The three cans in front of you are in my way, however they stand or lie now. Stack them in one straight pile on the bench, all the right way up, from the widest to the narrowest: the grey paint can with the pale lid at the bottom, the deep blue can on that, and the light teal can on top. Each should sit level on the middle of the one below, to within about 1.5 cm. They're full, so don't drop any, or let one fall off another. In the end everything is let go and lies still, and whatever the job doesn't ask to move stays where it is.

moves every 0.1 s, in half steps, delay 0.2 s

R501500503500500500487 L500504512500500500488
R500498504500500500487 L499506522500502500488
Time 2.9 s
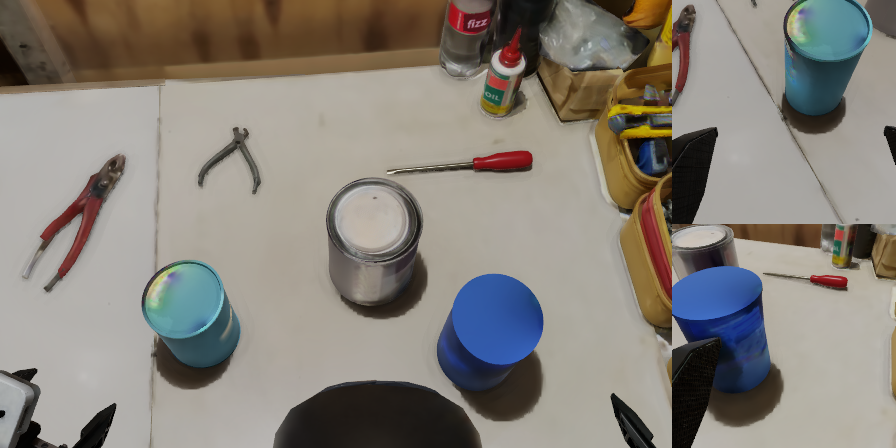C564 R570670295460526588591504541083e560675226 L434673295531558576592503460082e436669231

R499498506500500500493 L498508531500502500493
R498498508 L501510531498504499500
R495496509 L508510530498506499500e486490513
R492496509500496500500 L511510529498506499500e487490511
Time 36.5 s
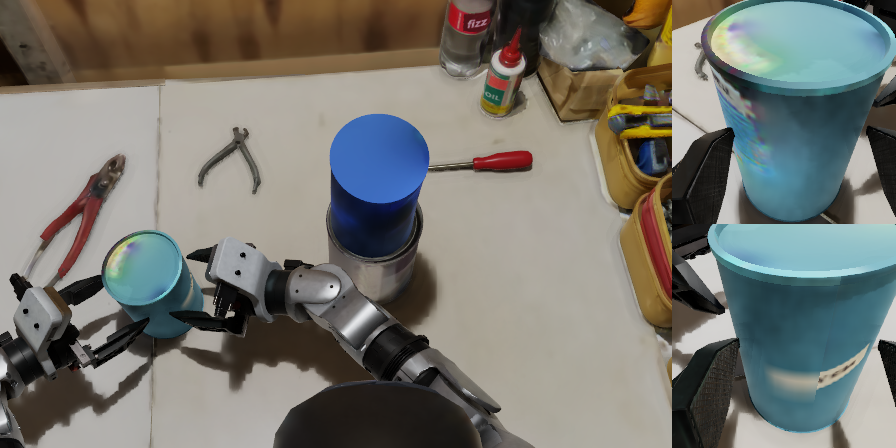C564 R452696328406528518519501598065e524668287 L438696327572526564566502425065e431669261

R480492475498490503494 L526506494499512497494
R478490474500488504494 L527506493499512497494
R477488471500488504494 L529506493499512497494
R476488470500488504504 L532504493500514496504
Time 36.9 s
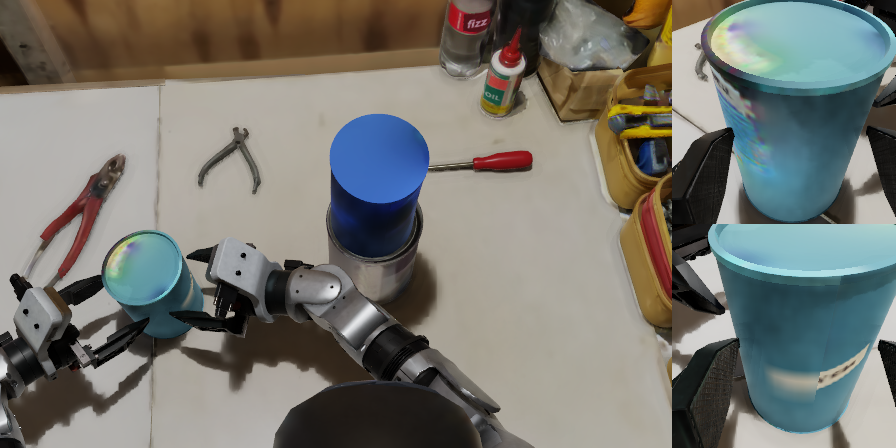C564 R452696328406528518519501598065e523668287 L438696327572525564566502425065e431669261

R473486466499488506500 L532506493500514496500
R471484465501486507500 L534506492500516496500
R470482464501486507500 L534504492500516496500
R469482462501486507500 L536504493499516497500e500498504
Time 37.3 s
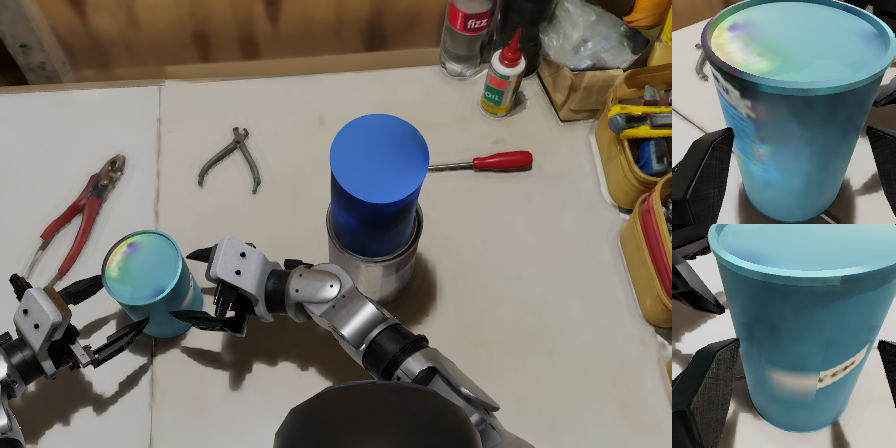C564 R452696328406528518519501598065e523668287 L438696327572525564566502425065e431669261

R471482463501486507500 L536504493499516497500
R470482464501486507500 L536504493500516496500
R471480465500486509500 L536504493501514494500
R471482465500486509500 L536504493501514494500
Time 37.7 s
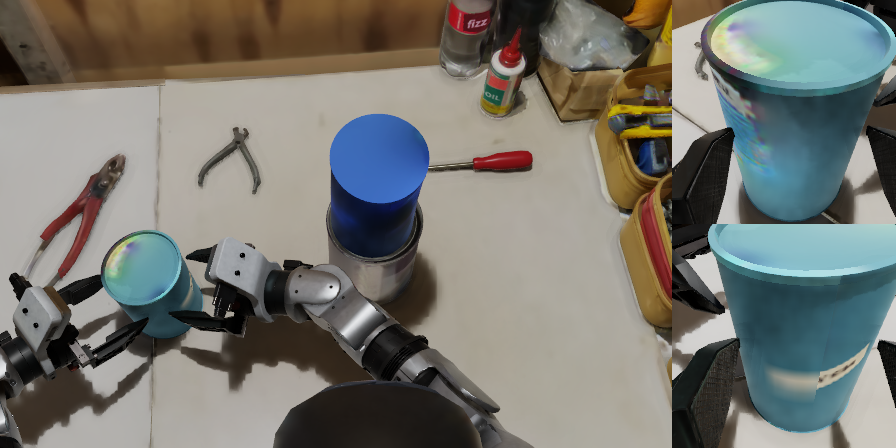C564 R452696328406528518519501598065e523668287 L438696327572526564566502425065e430668261

R470482464501486507500 L536504493501514494500
R471482465501486507500 L536504493500516496500
R471482465501486507500 L536504493500516496500
R470480464501486507500 L536504493500516496500
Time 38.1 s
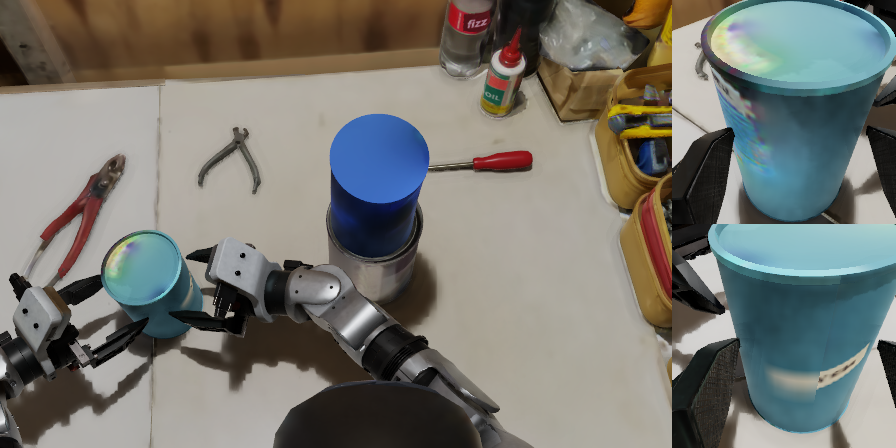C564 R452696328406528518519501598065e523668287 L438696327572526564566502425065e430667261

R471482465501486507500 L536504493501514494500
R471480465501486507500 L536504493501514494500
R468460468503484511500 L529484498505514496500
R465440469504484514500 L521464503507514495500
R466412467505484515500 L521434500507514495500
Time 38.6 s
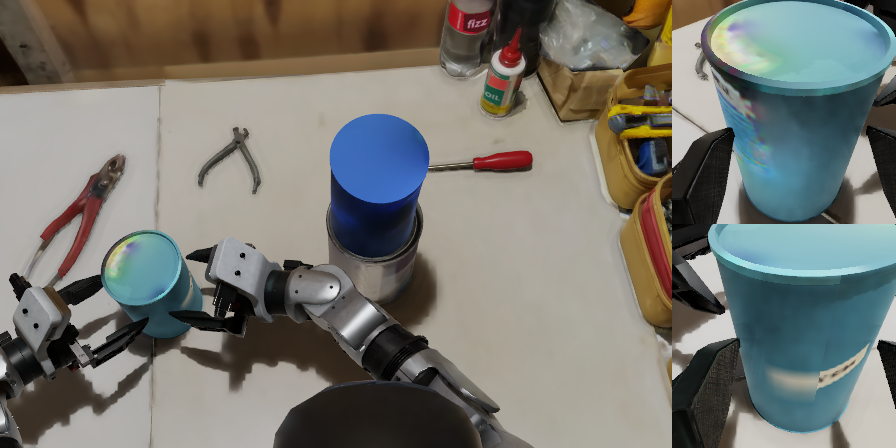C564 R452696328406528518519501598065e524668287 L438696327572526564566502425065e430667261

R468386463505486515500 L522404498512514495500
R473368462504488514504 L529384498509514496500
R481360464502490513500 L534374501508516493500
R489354471500490512500 L543366506508518493500
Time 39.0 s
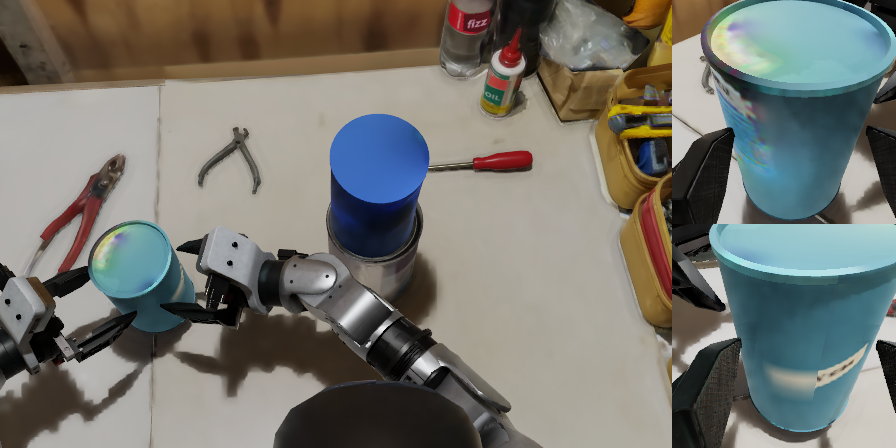C564 R451688328406528517517500598063e526669287 L437689326573527563565502424064e427663258

R494352474502492513500 L546362508509518492500
R503356479500492512500 L551364511509518492500
R509360480500492512500 L556366511509520492500
R517364487500490512504 L566368514509520492500
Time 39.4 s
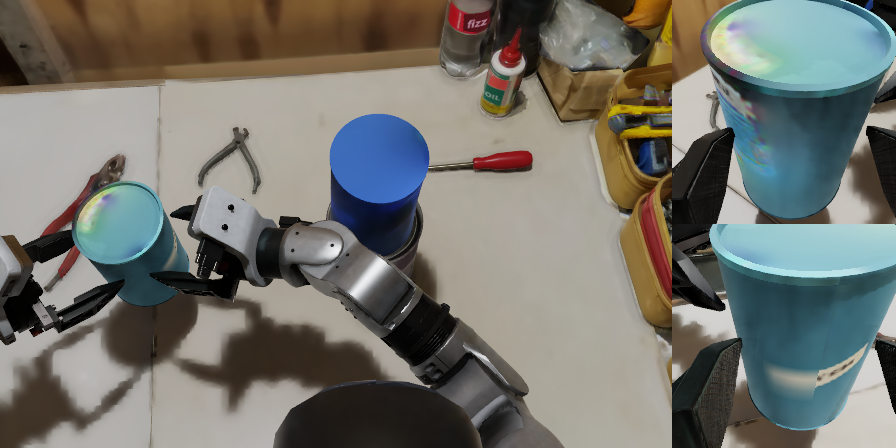C564 R453667329406529521521500598063e530664292 L439667328575528561563503422064e423650256

R522370490500490512500 L570374514508520491500
R530384492500488509500 L581388516505520491500
R533392494498488508500 L588398515502522492500
R541404496497486505500e513438514 L597410516501524494500
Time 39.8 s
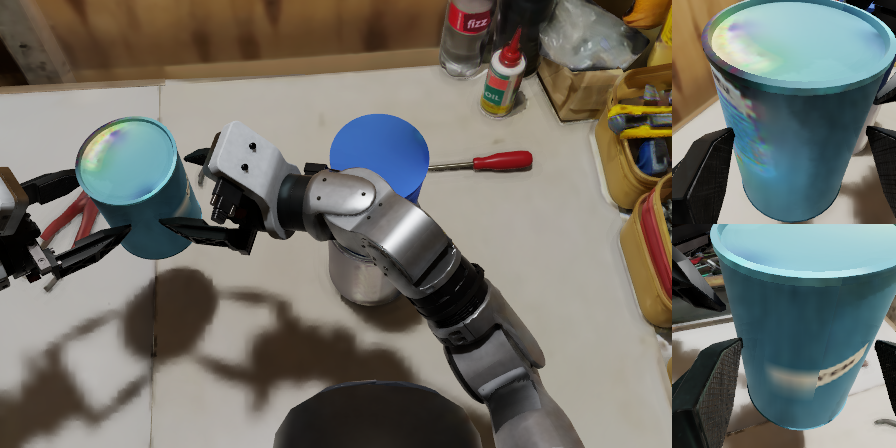C564 R461646334407527526526498596062e532653297 L447646334577525559560504420064e423641262

R546414496495486504500 L606422516499524495500
R530438487497484505500 L590446508499524497500
R512458479499484506500 L573466498501522498500
R498470476500482504500 L561476491502522497500
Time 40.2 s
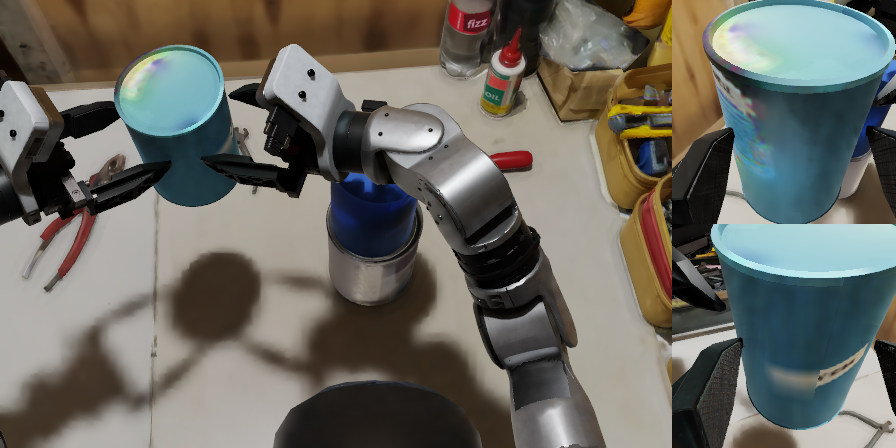C564 R472632339408527529530499596062e536643300 L457632340579524556557503418064e426637271

R499464477503484506500 L562470492505522496500
R499460477505484507500 L562466492506522497500
R499460477505484507500 L562466492506522497500
R499460477504484505500 L562466492506522494500
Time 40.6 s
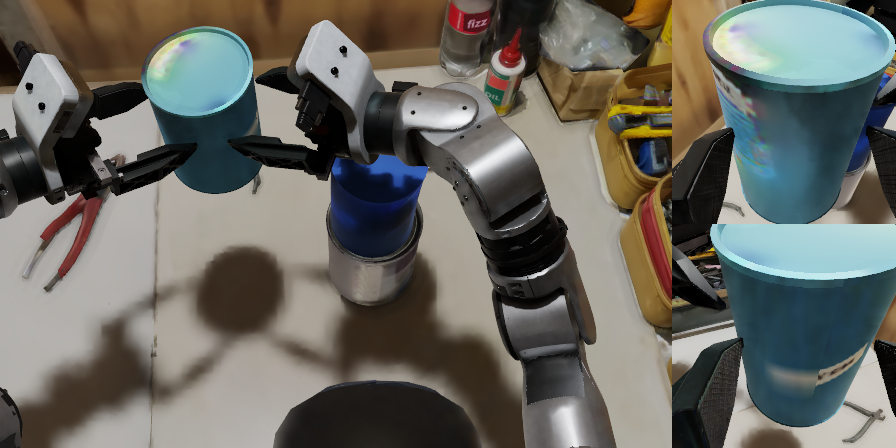C564 R478628341409528529531501595061e539639300 L464628342579526555556502417064e429635277

R492464474504482505500 L557470489507520495500
R493468475506482506500 L558474487506520497500
R498468476506482506500 L562474487506522497500
R504464477508484507504 L569468488506522497500
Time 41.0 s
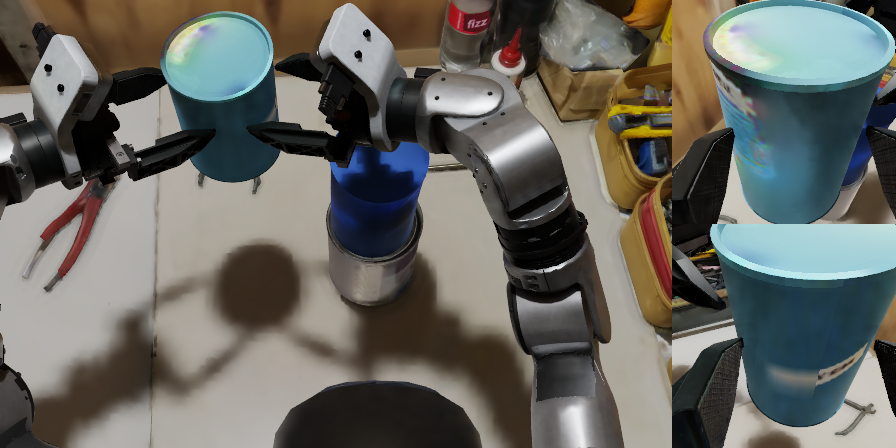C564 R482626343409529530531502595061e542637300 L468626343580526554555502417064e431634280

R502464476506484506500 L570468487506522497500
R502464476506484506500 L570470487506522497500
R504466477506484506500 L570468487506522497500
R504466477506484506500 L571470488508522498500
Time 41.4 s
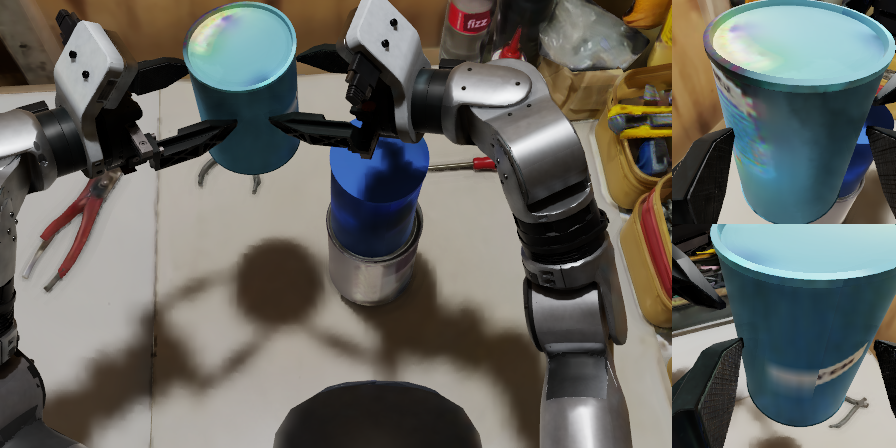C564 R487624344409528530532502595061e544635300 L473624344581526553555501416064e433633282

R493468475506484506500 L562472484508522498500
R494470474507482504500 L561474482508520498500
R499472474507482504500 L566476480506520497500
R506472473507484504500 L574474480507522495500
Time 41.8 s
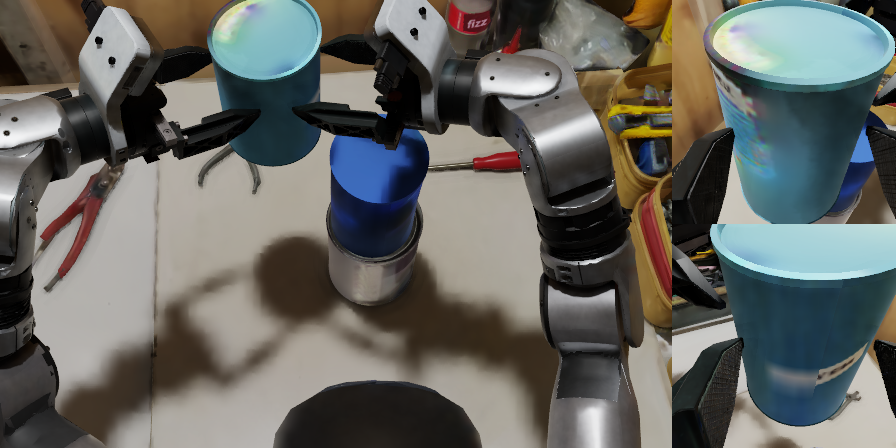C564 R492622345409528531533502594061e547633299 L477622345581526552554501416064e435632285

R507470472508484507500 L575472478509522496500
R507470472508484507500 L575472478509522496500
R507470472508484507500 L576472476508522498500
R506470473508482507500 L574470475508520498500
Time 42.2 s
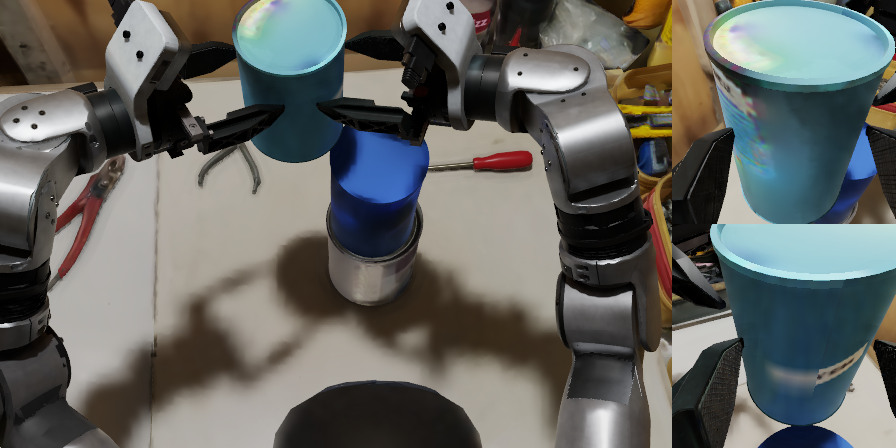C564 R497621345410529532534502594061e550632299 L483622346582526551553501415064e437632287

R495472472508482507500 L562474476508520498500e528500523
R493478471506482506500 L560480475506520497500e525506521
R494482469506482506500 L560482472508520498500
R498482467506482506500 L563482469508520498500
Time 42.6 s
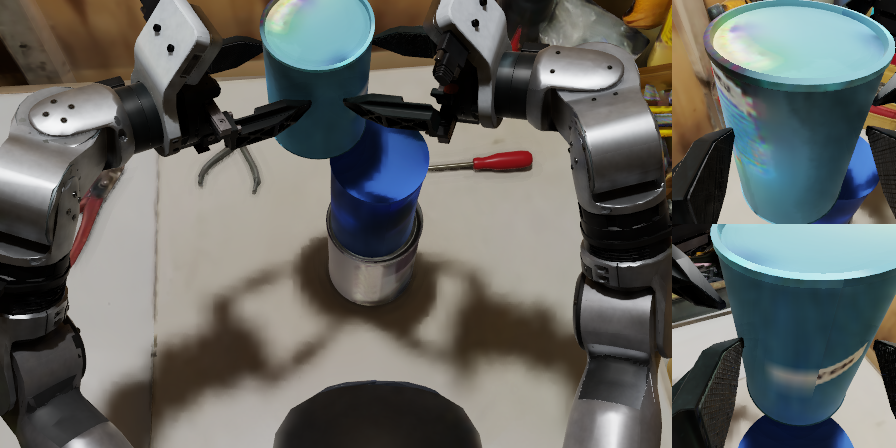C564 R502620345410529533535502594061e553632298 L488620346582526551553501415064e440631289

R495482468506482506500 L563482469509520496500
R495480468506482506500 L561480470507520495500
R493480468506482506500 L559480469507520495500
R491480467505482507500 L556480470507520495500
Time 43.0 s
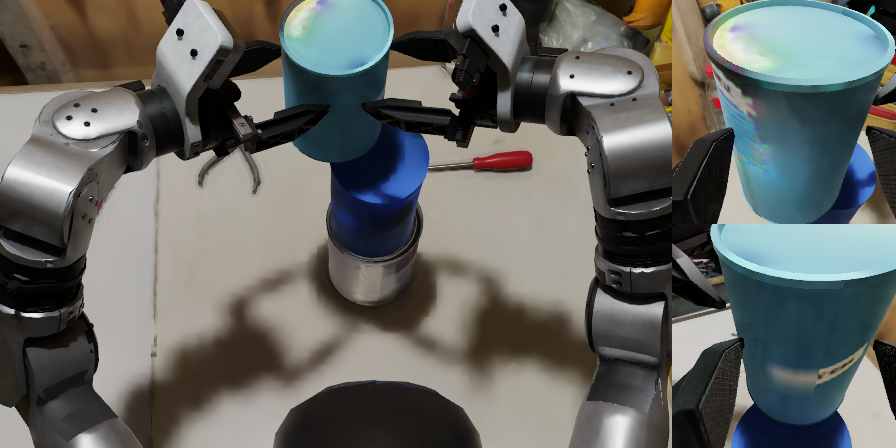C564 R506621345410529533535502594061e555633297 L491621346582527551552501415064e442633291

R490480469505482507500 L555480469509520496500
R490480469505482507500 L554480471509520496500
R489478471505482507500 L554478471509520496500
R487478470505482507500 L552478470507520495500
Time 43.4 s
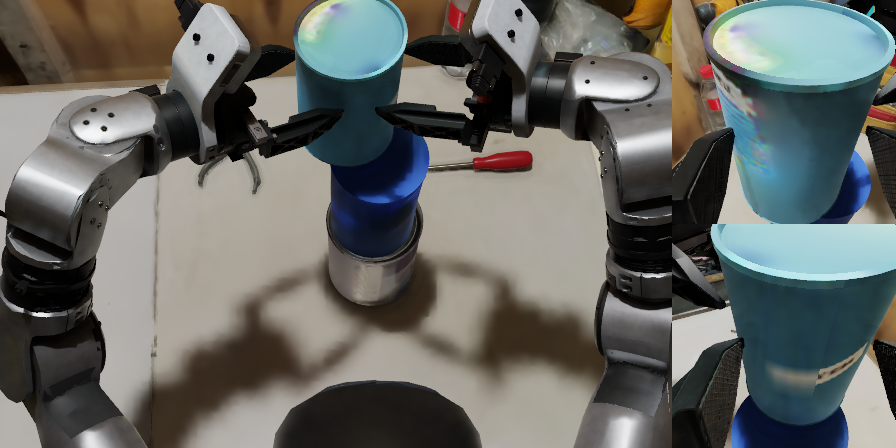C564 R508622344410529533535502594061e557633296 L494622345582527551552501415064e443634292

R486478472505482507500 L551478471507520495500
R486478472508482507500 L549480470507520495500
R485480471508482507500 L548480472509520496500
R483480470508482507500 L546480471509520496500
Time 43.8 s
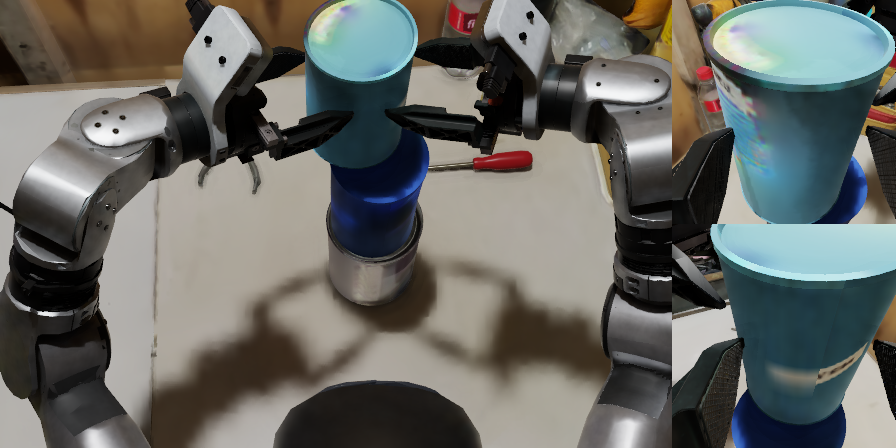C564 R510622344410529533535502593061e558633296 L496622345582527551552501415064e443634293

R482482471505482507500 L545482470507520495500
R482482471505482507500 L545482470508520493500
R483484470505482507500 L545484470508520493500
R483484470507482508500 L547482469507520495500
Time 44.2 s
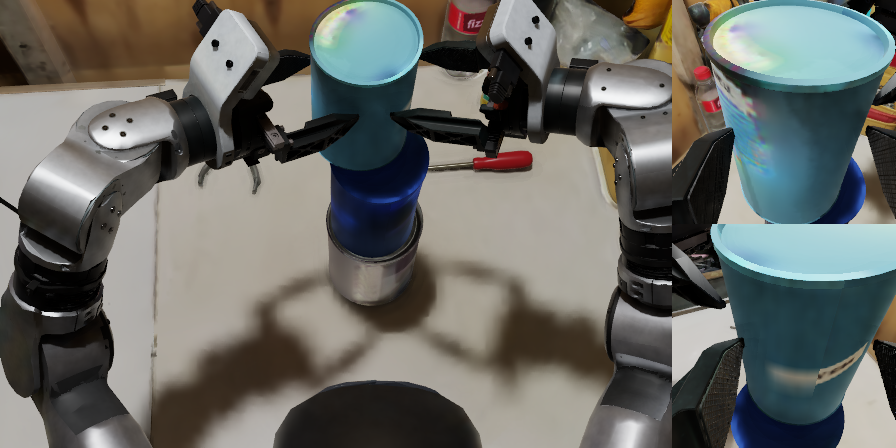C564 R511622343411529534536501593061e559634295 L497623344582527550552501415064e444635293

R483482470507482508500 L546482468509520496500
R483482470505482507500 L545482470508520493500
R482482471506482506500 L545480470508520493500
R482480471505482507500 L544478472508520493500
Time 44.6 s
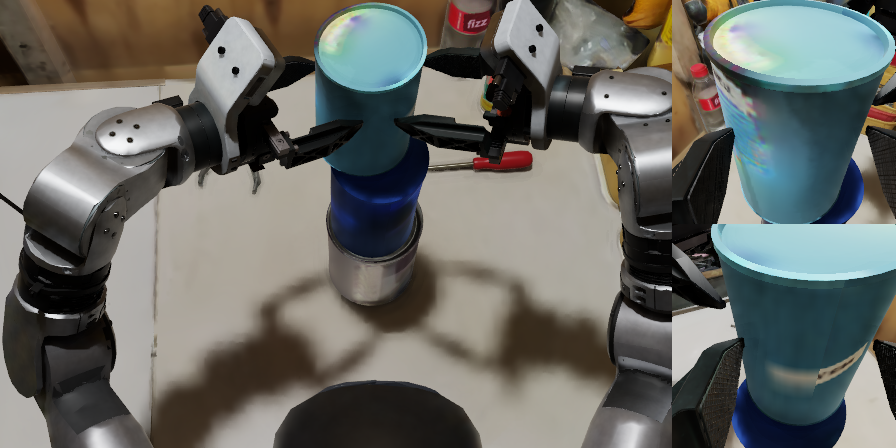C564 R512624343410529534536502593061e560636295 L498624344582527550552501414064e444636293

R479476472507482508500 L542476471510520494500
R478476474507482508500 L541476473509518496500
R478476474505482507500 L541476473507518495500
R478476474505482507500 L541476473507520495500
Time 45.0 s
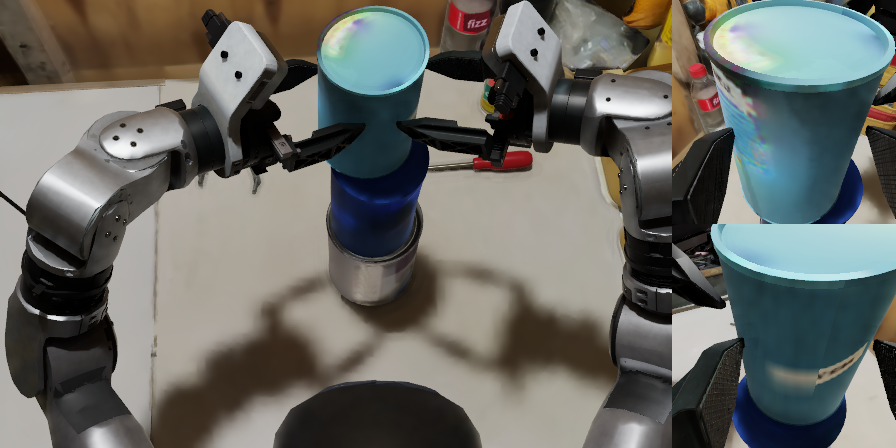C564 R513624343411529534536502593060e560636295 L498625344582526550552501414064e444637293

R478476474505482507500 L541476473507520495500
R478476474505482507500 L541476473507520495500
R478476474506482506500 L541476473507520495500
R480480470506482506500 L543480469508520493500
R484484468506482506500 L545484466508520493500
R486486464506482506500 L546486464508518493500
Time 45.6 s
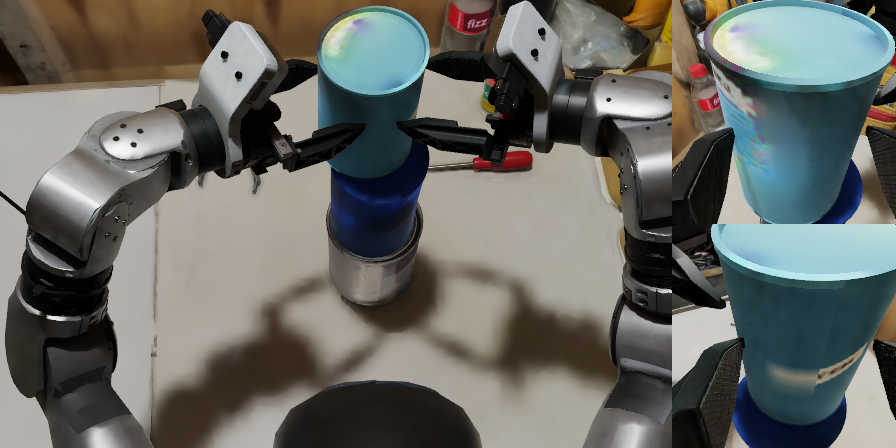C564 R513624342411529534536502593060e561637295 L498625344582526550552501415064e444637293

R488486465508482507500 L546484464508518493500
R488484465508482507500 L546482464509518492500
R484482468508482507500 L544480467509520492500
R482482471506482506500 L540480470508520493500
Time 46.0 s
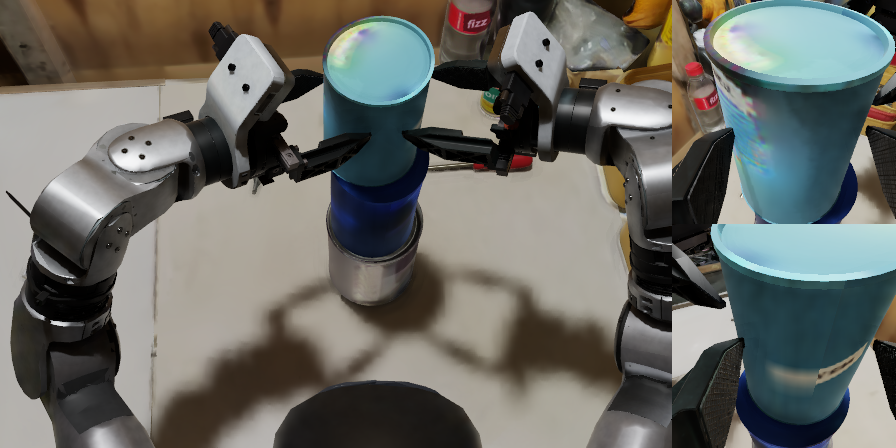C564 R514626341411530534536501593060e562638294 L499626342582526550552501415064e444639293

R481484473505482507500 L539480472508518493500
R482486471505482507500 L539484472508518493500
R482486471505482507500 L539484472508518493500
R481488473503482506500 L539486472506518494500
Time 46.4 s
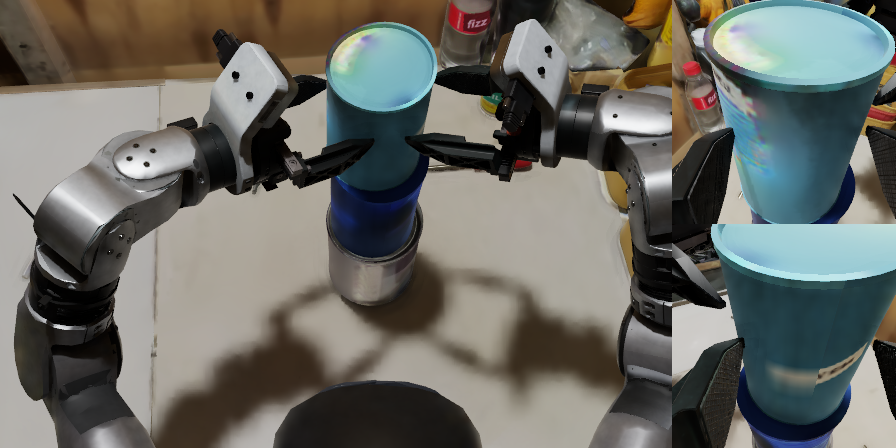C564 R514627341411530534536501593060e563639293 L500627342582526550552501415064e444640293

R481490473503482506500 L539488472506518494500
R481492473501482505500 L539490472506518494500
R481494473501484505500 L538492473503520495500
R482496476499484506504 L537496475502520497500
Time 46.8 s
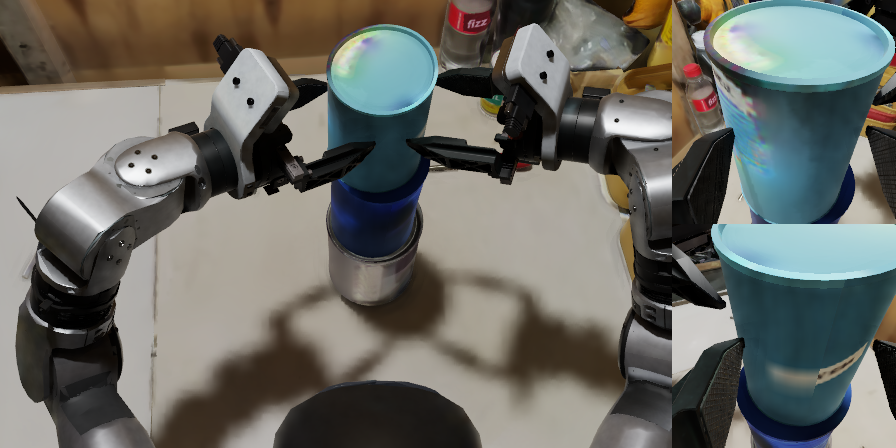C564 R515627340411529534535499594060e563640293 L500628341582524551552502415064e444642293

R482496476497484505500 L537498475501518498500
R481498477495484504500 L535500474498518499500
R481500477495484504500 L535500474498518499500e505496503
R481500477495484504500 L535500474498518499500
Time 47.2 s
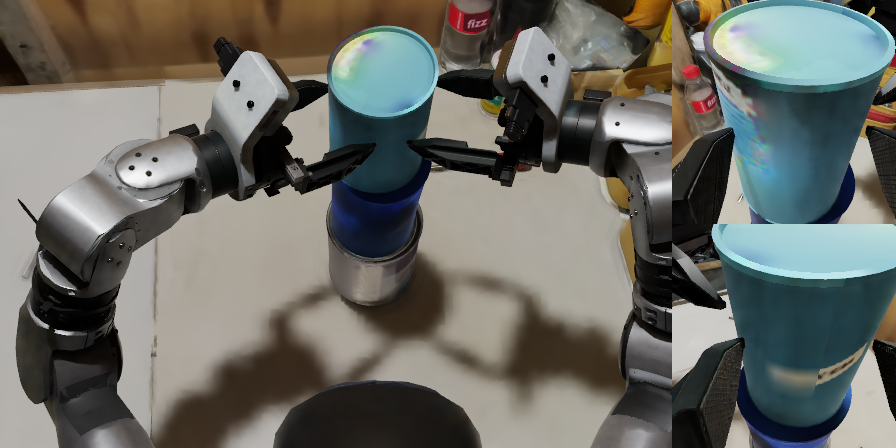C564 R515627340411529535536499593060e564640293 L500628341583524551552502415064e443642293

R481498477495484504500 L537500475499518497500
R481500477495484504500 L537500475499518497500
R481500477495484504500 L537498475499518497500
R481498477495484504500 L537498475499518497500
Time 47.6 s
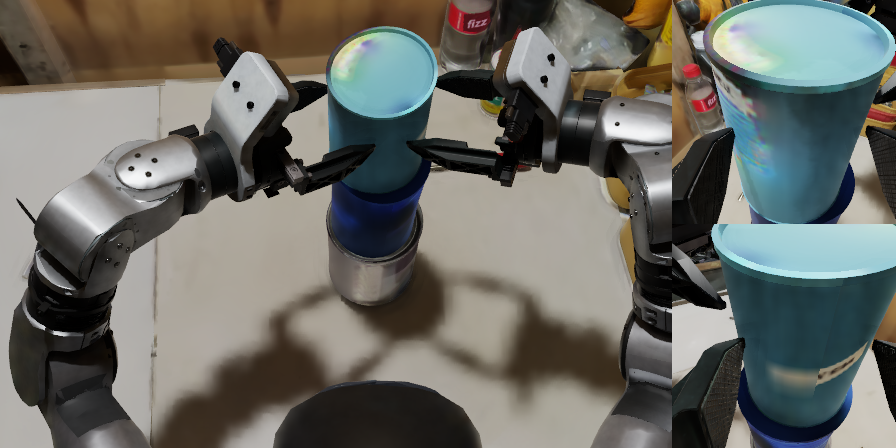C564 R515627340411529534535499594060e564640293 L500628341583524551552502415064e443642293

R481500477495484504500 L537500475499518497500
R481500477495484504500 L537500475499518497500
R481498477495484504500 L537500475499518497500
R488498484498488503523 L526498483500514500519
R493498492499494502523 L517500491500508500519
R501498503500502500514 L505498499500502500511
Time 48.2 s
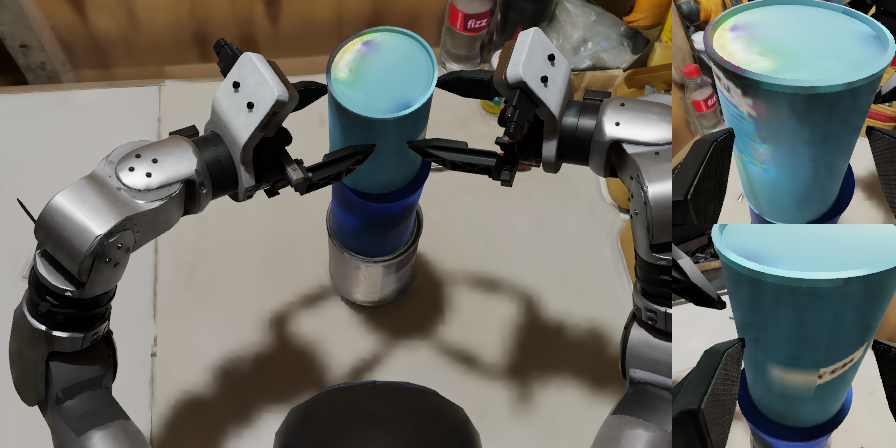C564 R514627339410529533535499594064e563640293 L500628341583524551552502414068e443642292

R509500512501508498500 L494496506501496498500
R512500511500508500500 L494496506503494499500
R517496507 L491494504
R521494503 L493492496
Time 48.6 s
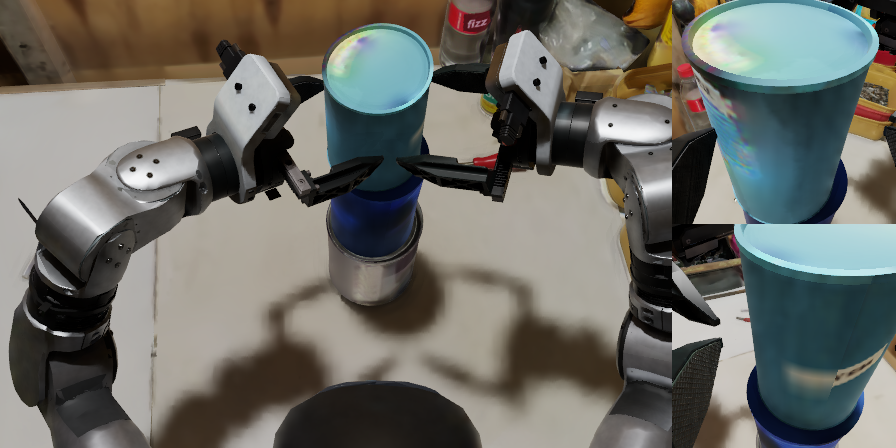C564 R513628339410529531533499595082e563641293 L500629341583524550551501414082e443642292

R531490499 L487490490
R535488495 L484488484
R537488496 L484488484
R528494500 L493490489
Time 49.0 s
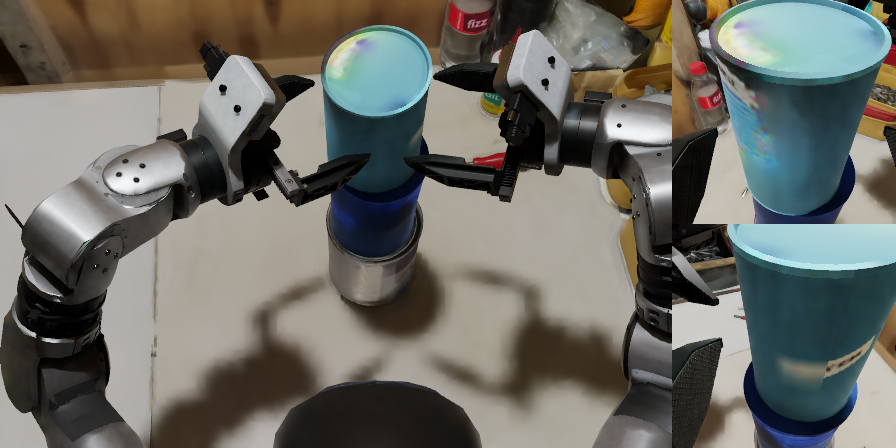C564 R515627339410529533534498594082e564640292 L497628340582524553554502416082e441642291

R523494497 L493494492501504498500
R524494495 L491496492503506499500
R526492492500504504500 L485494494505506499500e484496484
R521492491 L489492496505504499500
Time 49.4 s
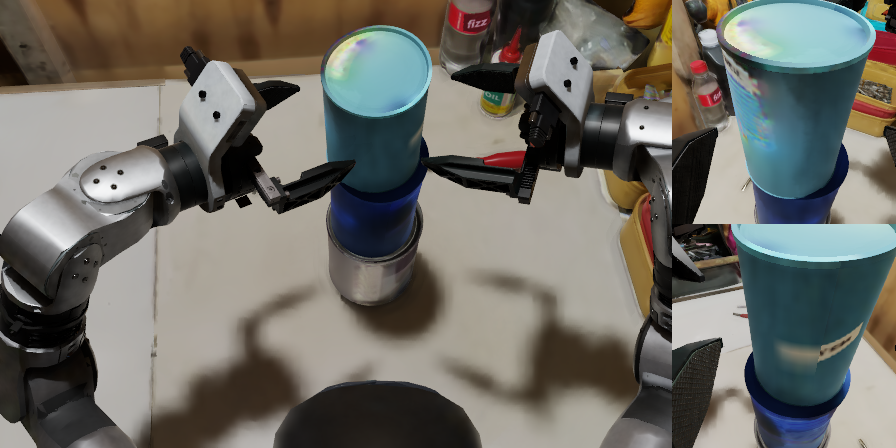C564 R519626338411530533534498594082e566639291 L494627338582524551552502415082e439641289

R519492490 L490496497505504499500
R518492492 L495496497503504499500
R519494495500504504500 L492494498505504499500
R519496495498504503500 L492494498
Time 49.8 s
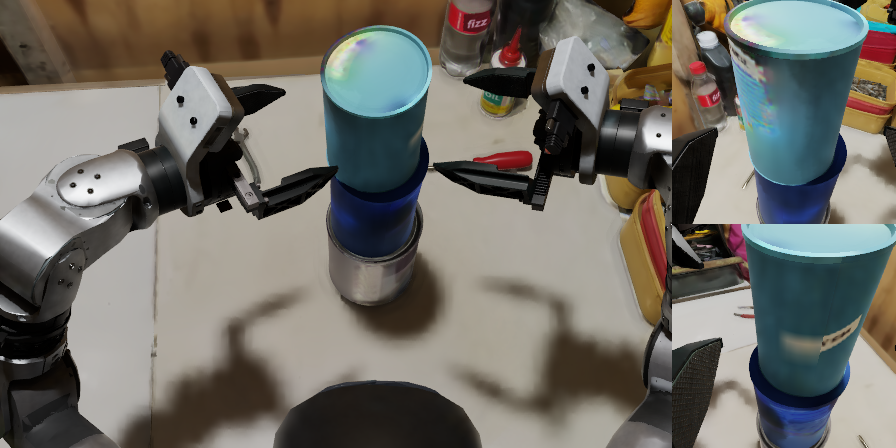C564 R521625336410529534535498594082e568640290 L491627337584522550550502414082e436641287

R518496496498504503500 L493494501
R517494498 L497492498
R519494499 L499490497
R521494500 L500490496502498501500
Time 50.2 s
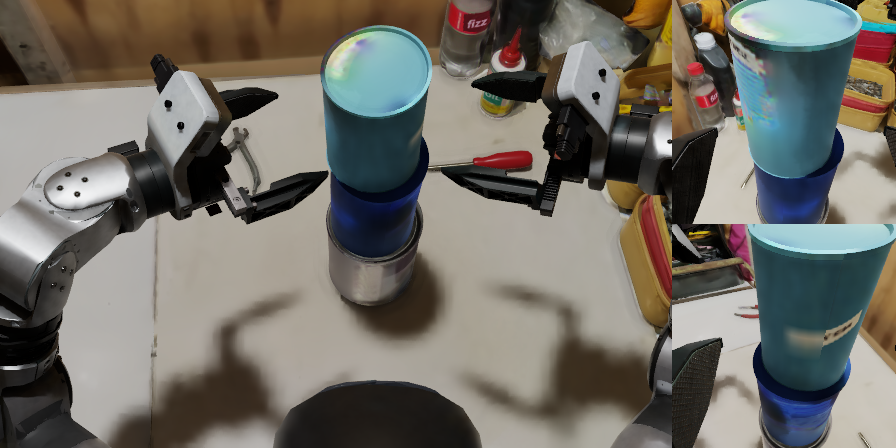C564 R522625335410528534535498594082e569640289 L490627336585521548549503413082e435641285

R520494502498500503500 L501492494
R519496504 L502492492499500502500
R519496504 L501490494497500501500
R519496504498502499500 L501492494
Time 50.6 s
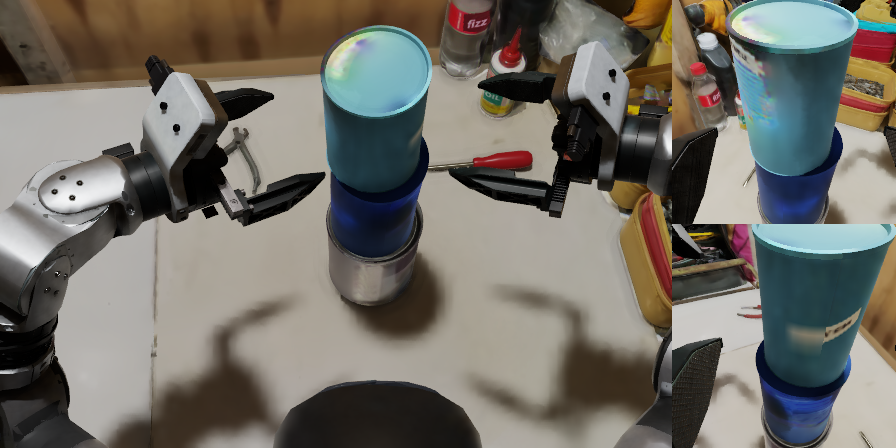C564 R523624334410528533534499594082e569639288 L489626335584522549550503413082e434641285

R521496503 L500494496
R520496505 L498492496498498499500
R520496505 L499492495
R518496505499502502500e511486488 L500492496
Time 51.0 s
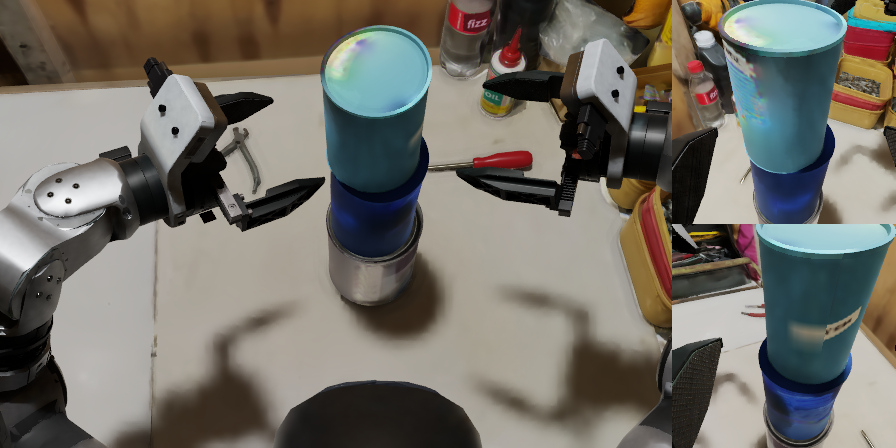C564 R524624334409528531532499595082e570638288 L489625334584523549550503413082e434640285

R516496504e511486488 L501494498
R511496501 L502494501
R508496502 L502494504
R511494504 L502496504
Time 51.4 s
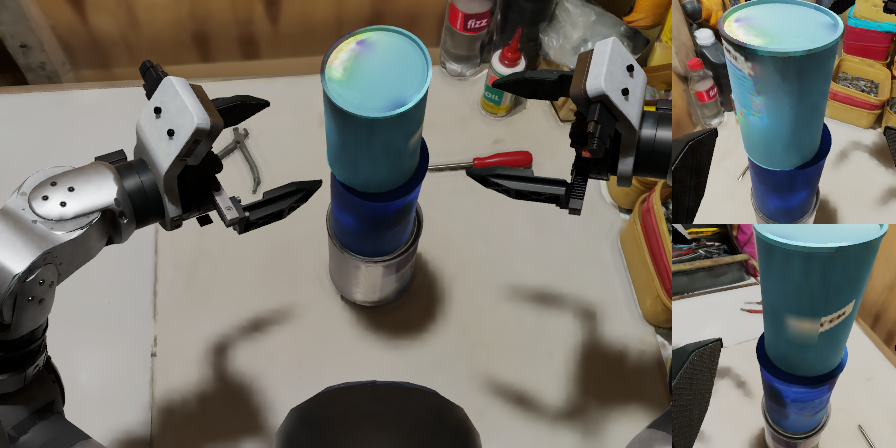C564 R526624334409529531532499595082e571637287 L489624333584524549550502414082e434639285

R511494504 L502498504
R508496502
R504498500
hold
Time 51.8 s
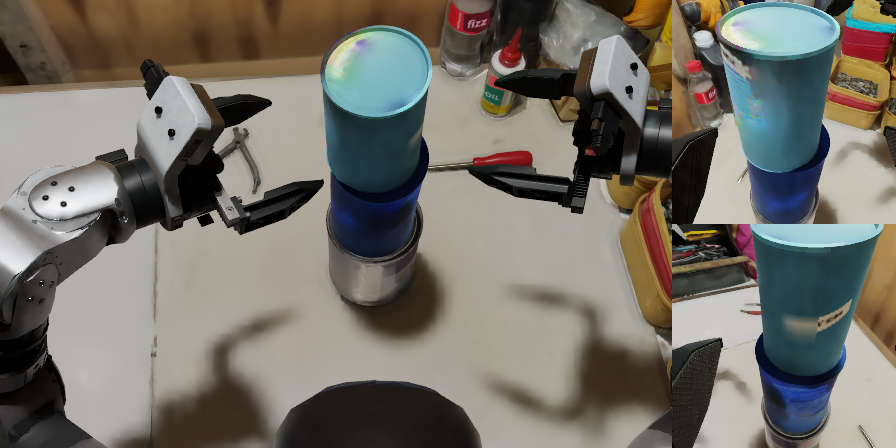C564 R527623334409528531533499595082e571636286 L489624333584523549550502413082e434639285

hold
hold
hold
hold
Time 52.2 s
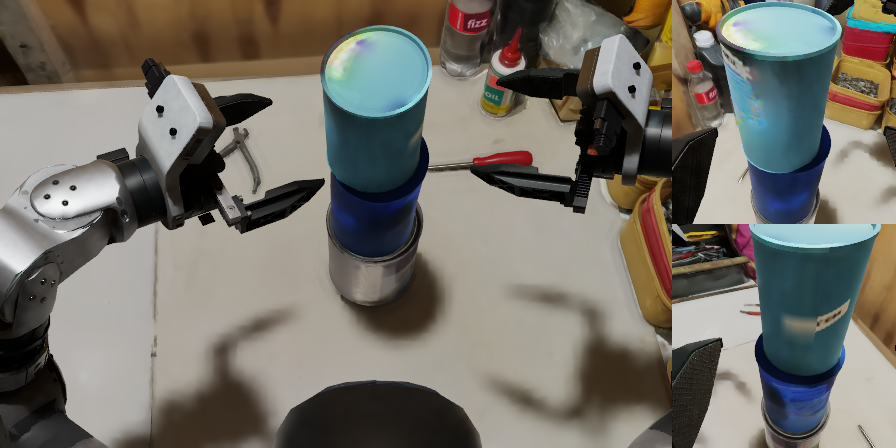C564 R527623334409528532533499594082e571636286 L489624333584523549550502413082e434639285

hold
hold
hold
hold
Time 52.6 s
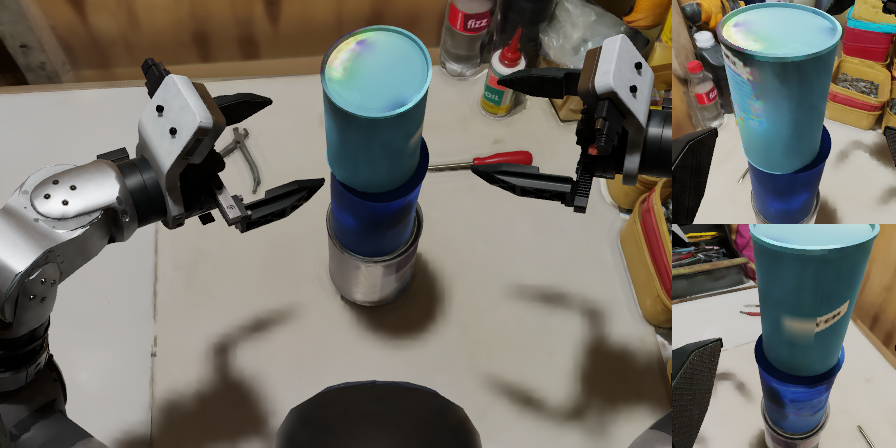C564 R527623334409528532533499594082e571636286 L489624333584523549550502413082e434639285

hold
hold
hold
hold
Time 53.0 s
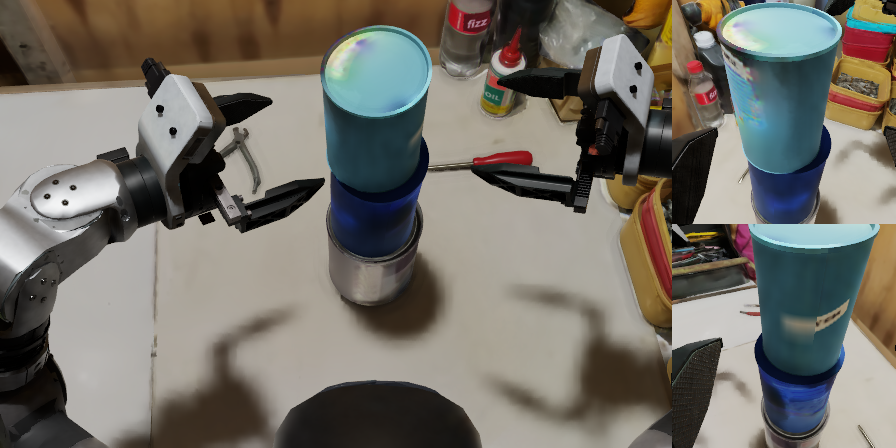C564 R527623334409528532533499594082e571636286 L489624333584523549550502413082e434639285

hold
hold
hold
hold
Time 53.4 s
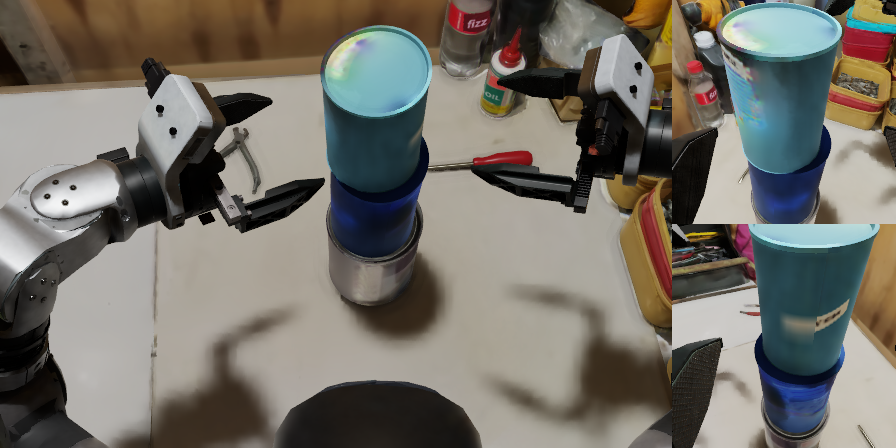C564 R527623334409528532533499594082e571636286 L489624333584523549550502413082e434639285

done
